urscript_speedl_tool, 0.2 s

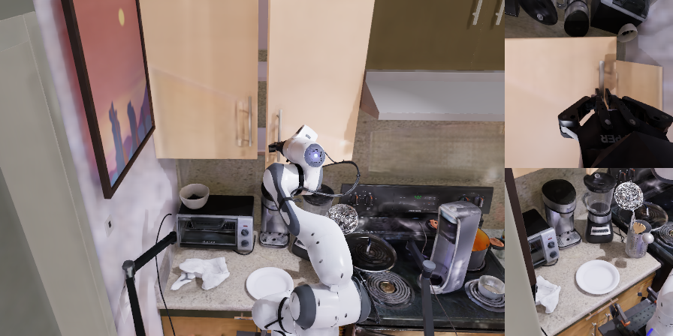R 102 663 1351, -25 34 91, -96 1 -27, 13. Camera 1397, 0 49 87, 100 0 0

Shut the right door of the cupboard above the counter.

speedl(in_tool([-0.046, 0.015, 0.137, 0.19, 0.00, 0.06]), a=5)
rq_move(255)
